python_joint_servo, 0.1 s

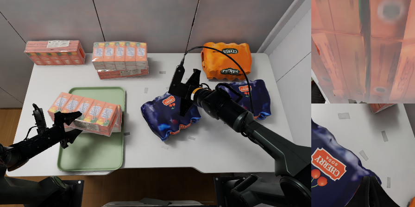R joints 30 87 -54 -7 23 -38, 346 -109 202, 56 32 -77, 82 -34 46, 0. L joints 44 94 -14 -85 66 62, 248 265 134, 64 -63 -44, 47 -14 87, 75. Camera 2 -2 862, 40 -3 -92, -1 -100 2
right.servo_j([0.532, 1.524, -0.949, -0.125, 0.405, -0.667])
right.gripper.move(0.000)
left.servo_j([0.775, 1.638, -0.237, -1.481, 1.147, 1.075])
left.gripper.move(0.075)

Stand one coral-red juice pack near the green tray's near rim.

left.servo_j([0.785, 1.576, -0.243, -1.460, 1.234, 1.016])
left.gripper.move(0.034)
